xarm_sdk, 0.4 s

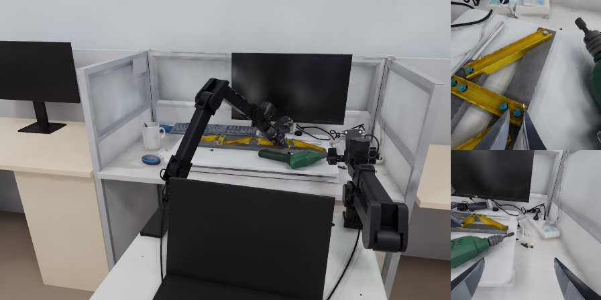R 243 -293 111, 99 2 -11, 3 -99 11, 88. L 443 -53 34, 35 -65 -67, -88 -47 0, 17. Camera -964 -97 593, 90 20 -39, 22 -98 1
right.set_servo_cartesian([242.9, -293.2, 111.0, 135.9, -81.0, 45.3])
right.set_gripper_position(850)
left.set_servo_cartesian([442.8, -53.2, 34.2, 180.0, -47.9, -61.9])
left.set_gripper_position(166)

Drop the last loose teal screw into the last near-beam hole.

right.set_servo_cartesian([242.9, -293.2, 111.2, 135.8, -81.1, 45.4])
left.set_servo_cartesian([442.1, -49.7, 40.4, 182.2, -46.4, -64.8])
left.set_gripper_position(155)
